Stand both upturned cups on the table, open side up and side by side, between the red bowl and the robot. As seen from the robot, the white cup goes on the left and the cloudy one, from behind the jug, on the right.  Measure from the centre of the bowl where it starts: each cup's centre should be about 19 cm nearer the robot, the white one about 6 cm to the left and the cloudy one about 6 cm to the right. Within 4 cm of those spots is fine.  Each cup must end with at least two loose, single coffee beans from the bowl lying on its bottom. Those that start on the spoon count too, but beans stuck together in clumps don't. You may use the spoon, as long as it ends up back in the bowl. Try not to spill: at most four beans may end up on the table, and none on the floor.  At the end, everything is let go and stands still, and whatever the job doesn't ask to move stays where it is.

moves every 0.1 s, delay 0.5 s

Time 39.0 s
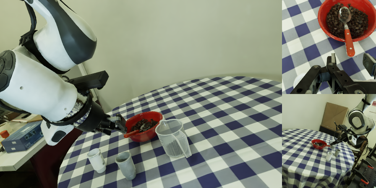C518 R459564377520576562594502467052e414414308

R502502500
hold
hold
R498498500
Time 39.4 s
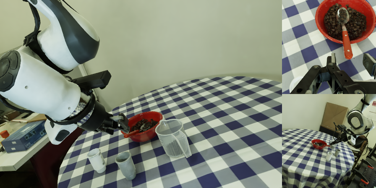C518 R461564378521576561594501467052e414415309

R498498500
R498498500
R498498500
R498498500
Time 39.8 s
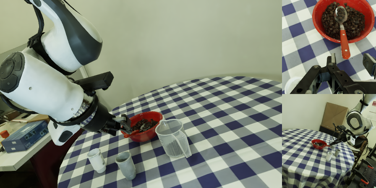C518 R462565378522577560594500467052e414416312

R498498500
R498498500
R501506507
R503514514
R505520519
R507527522
R506529520
R504528518
R503524515e496520529
R502519512e494517524
R501514509
R500511507
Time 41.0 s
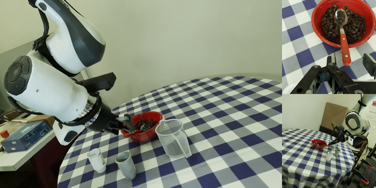C518 R464568381522576561594499467052e414418315

R501508505501501502460
R502507504501501502460
R502506503501501502460
R502506503501501502460
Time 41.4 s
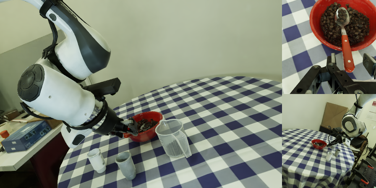C518 R464572384522576561595498468052e414422320

R501506503500500502470
R500505502500500501479e492505508
R501490497500495501483e496494493
R503477491499490501483
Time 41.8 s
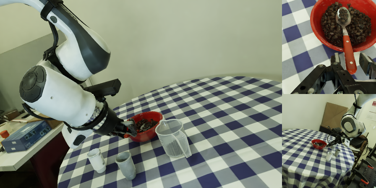C518 R464573385522576561595498468035e413423322

R500466482499486502483
R497457474501485502490
R489452465502486504490
R483450458503486505490
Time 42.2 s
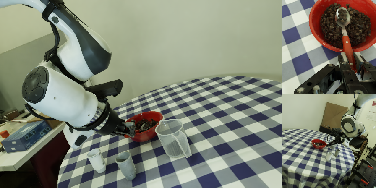C518 R465573386521576561595500467017e413423322

R477452455503486506490
R472455453504486506490
R469460454505486507490
R467464454505486508490
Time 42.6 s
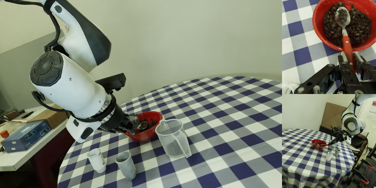C518 R466569382510579561598501483017e414419316

R467469455505486509490
R467472457505487510490
R468475460504487511490
R470478462503486512490
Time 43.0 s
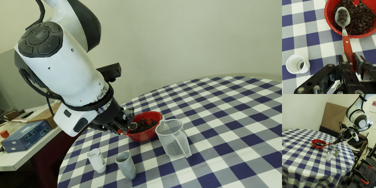C518 R461560370496581559600506497017e415412302

R473482465502485513490
R477487467502485515490
R485493475500485516490
R493498482499485517490
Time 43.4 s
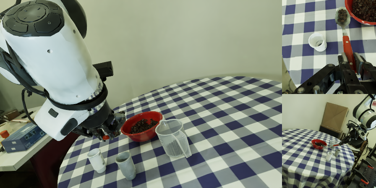C518 R455557359482580557598515510017e415408290

R503503492497487514490
R510508499496488512490
R510509502497492508490
R508506502499495505490
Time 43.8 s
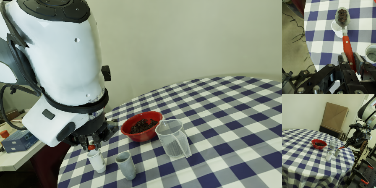C518 R447555347459577550591531527017e417407283

R505502501501497503490
R502496502502498502490
R501493502503498501490
R501492502504499500490
